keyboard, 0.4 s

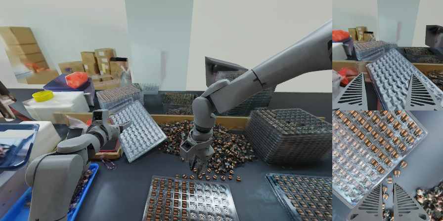R 136 537 388, 0 100 0, -61 0 79, 28. L -243 397 566, 0 34 94, 100 0 0, 119. Base. Camera 600, 0 50 87, 100 -1 0

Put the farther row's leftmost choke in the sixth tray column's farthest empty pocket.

R> d7 w24 e16
